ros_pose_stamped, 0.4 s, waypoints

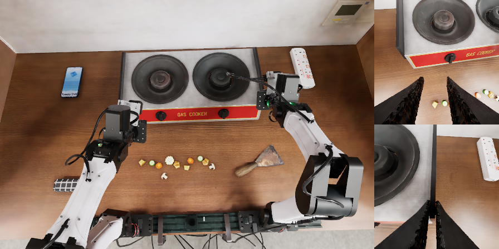R 440 -276 121, 64 0 -77, 0 -100 0, 8. L 328 187 159, 62 -13 -78, -17 -99 3, 45. Camera 31 23 899, 36 -1 -93, -3 -100 -1
right_pose: {position: {x: 0.4398, y: -0.2764, z: 0.1215}, orientation: {x: 0.941, y: 0.002, z: 0.338, w: 0.002}}
right_gripper: {position: 0.0083}
left_pose: {position: {x: 0.3277, y: 0.1867, z: 0.1594}, orientation: {x: 0.940, y: -0.075, z: 0.331, w: 0.043}}
left_gripper: {position: 0.0452}

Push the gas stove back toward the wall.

right_pose: {position: {x: 0.4361, y: -0.2764, z: 0.1117}, orientation: {x: 0.946, y: 0.002, z: 0.325, w: 0.003}}
right_gripper: {position: 0.0000}
left_pose: {position: {x: 0.4130, y: 0.2665, z: 0.1571}, orientation: {x: 0.942, y: -0.003, z: 0.336, w: -0.001}}
left_gripper: {position: 0.0415}
